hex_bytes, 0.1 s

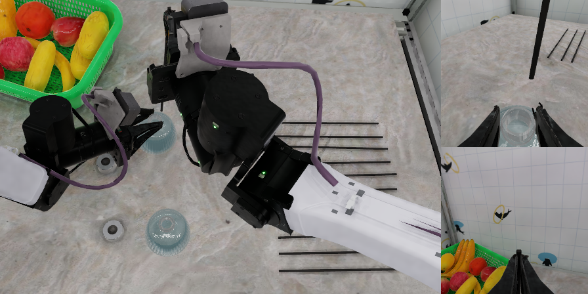R -27 367 355, -36 -8 93, 93 6 36, 3. L -69 633 371, 83 21 52, 54 -1 -84, 29. Camera 708, 8 89 45, 100 -9 0

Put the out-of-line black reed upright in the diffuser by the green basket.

7E27E9810800800800FFF800800800800800800BC6
